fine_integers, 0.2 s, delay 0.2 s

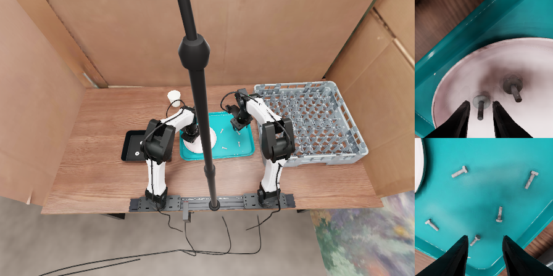R 371 -147 96, 9 12 -99, 60 -80 -4, 33. L 331 100 41, 1 5 -100, 83 -56 -2, 22. Camera -187 10 989, 49 0 -87, -2 -100 -2
37095,-14736,9557,-28951,-9661,-1908,3323,33073,9959,4081,-27355,-14548,-546,2156

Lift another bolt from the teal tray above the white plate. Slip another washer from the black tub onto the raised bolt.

37955,-16477,7601,-30250,-8475,154,3408,33167,10873,8554,-27360,-14510,-537,3178
